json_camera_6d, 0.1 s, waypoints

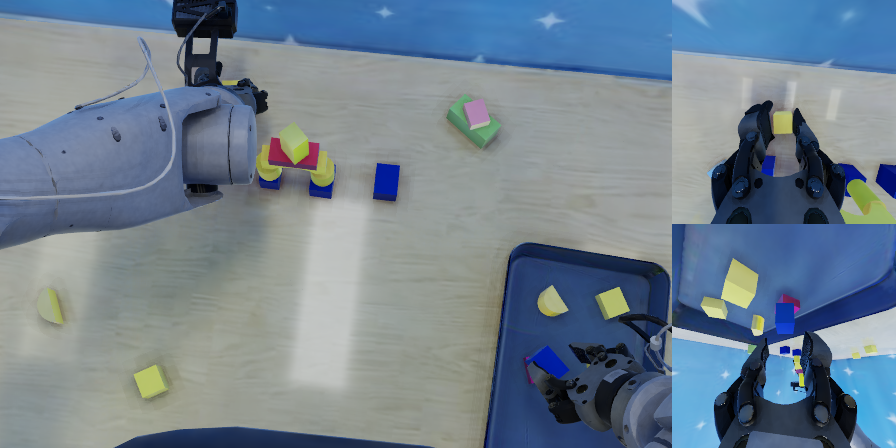R 243 155 933, -27 -11 96, -77 62 -15, 45. L -127 -167 1050, 0 -37 93, 100 0 0, 24. Camera 1020, 0 -23 -97
{"right": {"position": [0.243, 0.155, 0.933], "rotation": [0.581, 0.773, 0.254, -0.767, 0.625, -0.146], "gripper": 0.045}, "left": {"position": [-0.127, -0.167, 1.050], "rotation": [0.002, -0.928, -0.373, 1.000, 0.002, 0.000], "gripper": 0.024}}

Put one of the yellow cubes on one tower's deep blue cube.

{"right": {"position": [0.242, 0.155, 0.933], "rotation": [0.576, 0.776, 0.257, -0.771, 0.620, -0.145], "gripper": 0.045}, "left": {"position": [-0.098, -0.178, 0.961], "rotation": [-0.005, -0.929, -0.371, 1.000, -0.002, -0.009], "gripper": 0.006}}
